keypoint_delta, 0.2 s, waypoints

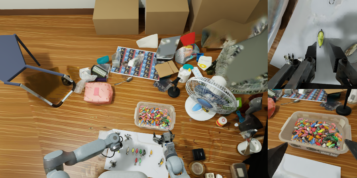R 159 1326 356, -15 56 82, 99 3 15, 101. L -159 1514 266, 0 100 0, 92 0 39, 20. Camera 1560, -2 89 46, 100 2 0

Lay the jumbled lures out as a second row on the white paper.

L498518499505500502497500498
